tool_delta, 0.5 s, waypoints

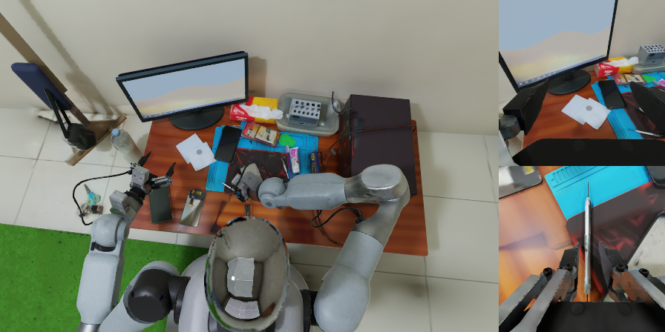R -32 1282 389, -44 85 29, 56 1 83, 23. L -277 1031 428, 36 27 89, 93 0 -38, 92. Camera 1308, 2 93 36, 100 -2 0

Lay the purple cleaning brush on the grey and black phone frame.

R486542435485502523521
